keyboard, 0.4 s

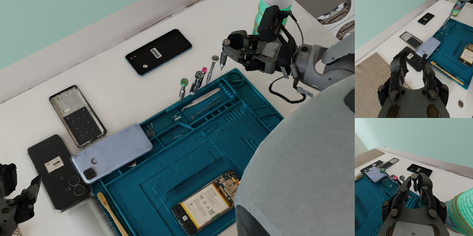R 109 722 576, -92 13 37, 38 6 92, 16. L -267 700 263, 24 42 87, 96 -1 -26, 34. Camera 858, 0 88 48, 100 0 0

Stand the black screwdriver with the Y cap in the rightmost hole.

R> a2 f5 w3 e1 x16
